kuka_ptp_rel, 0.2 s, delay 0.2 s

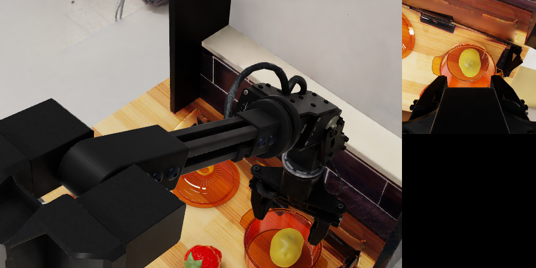R joints 0 13 18 1 60 -14, 317 2 88, 0 0 -100, 22 -98 1, 55. Camera 18 -148 610, 47 44 -77, 68 -73 0

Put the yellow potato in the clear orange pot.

END
